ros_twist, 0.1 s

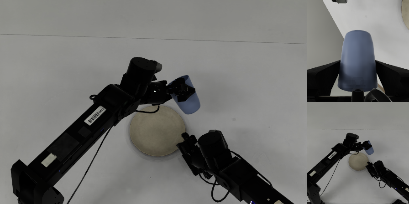R 287 -82 45, 51 49 -71, 52 48 71, 41. L 400 -74 207, 37 -79 -49, 31 60 -74, 67. Camera -34 6 883, 51 1 -86, 3 -100 1

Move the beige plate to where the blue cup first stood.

right_twist: {linear: {x: 0.014, y: 0.014, z: -0.040}, angular: {x: 0.00, y: 0.00, z: 0.00}}
right_gripper: {position: 0.039}
left_twist: {linear: {x: 0.000, y: 0.000, z: 0.000}, angular: {x: 0.00, y: 0.00, z: 0.00}}
left_gripper: {position: 0.027}
